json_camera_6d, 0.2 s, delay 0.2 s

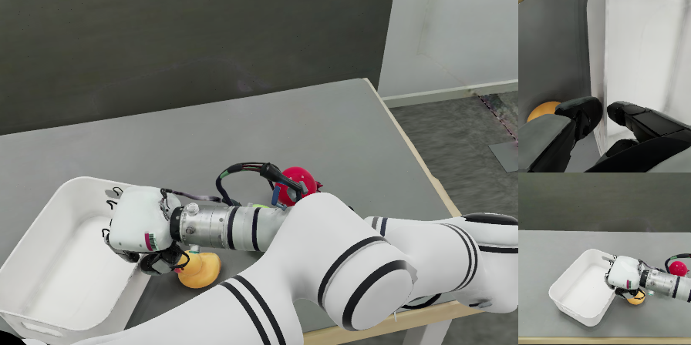R -184 140 919, -28 51 81, -90 -43 -4, 3, tips 19 56 153, 17 83 159, 3 66 88, -17 69 82, -36 70 77. Camera 849, 0 -70 -72
{"arm": {"position": [-0.184, 0.140, 0.919], "rotation": [-0.328, 0.744, -0.582, -0.903, -0.427, -0.036], "gripper": 0.003, "thumb": [0.019, 0.056, 0.153], "index": [0.017, 0.083, 0.159], "middle": [0.003, 0.066, 0.088], "ring": [-0.017, 0.069, 0.082], "little": [-0.036, 0.070, 0.077]}}

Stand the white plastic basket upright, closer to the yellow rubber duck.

{"arm": {"position": [-0.185, 0.153, 0.924], "rotation": [-0.311, 0.743, -0.593, -0.908, -0.416, -0.044], "gripper": 0.000, "thumb": [0.019, 0.057, 0.153], "index": [0.017, 0.083, 0.159], "middle": [0.003, 0.066, 0.088], "ring": [-0.017, 0.069, 0.082], "little": [-0.036, 0.070, 0.077]}}
